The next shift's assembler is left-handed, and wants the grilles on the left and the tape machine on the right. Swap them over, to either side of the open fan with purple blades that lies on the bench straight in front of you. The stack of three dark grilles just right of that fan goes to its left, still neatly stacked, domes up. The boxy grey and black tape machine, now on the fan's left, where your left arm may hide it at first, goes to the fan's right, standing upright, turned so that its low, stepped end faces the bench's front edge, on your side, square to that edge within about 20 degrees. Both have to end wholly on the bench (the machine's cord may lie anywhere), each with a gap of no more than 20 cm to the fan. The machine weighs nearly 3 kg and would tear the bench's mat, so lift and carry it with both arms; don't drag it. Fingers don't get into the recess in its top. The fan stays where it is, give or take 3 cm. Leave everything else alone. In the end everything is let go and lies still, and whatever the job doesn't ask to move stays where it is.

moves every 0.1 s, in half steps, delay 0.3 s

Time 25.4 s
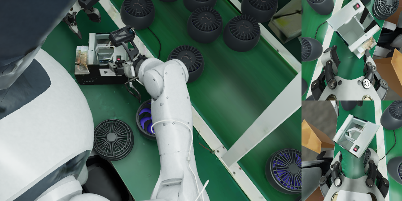C566 R476717382443560557579522557069e520683267 L453718408548576456439493421073e396600414

R514508496e559418514
R514508496e554414518
R515508497e547410523
R515506497e540408526
R515506497e534408529
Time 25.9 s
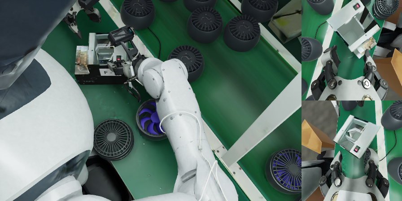C566 R476717382443559556579522557069e531670270 L453718408548576456439493421073e396600414

R514506499e526406534
R513504498e519406539
R516506500e512404539
R517506498e505406542
R517506498e497406545
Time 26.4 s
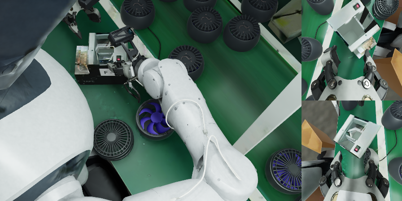C566 R475717382442559556579522557069e538654276 L453718408548576456439493421073e396600414

R519504499e489408547
R518502501e481410549
R518502501e475414550
R518504501e468416551
R518502501e460420553
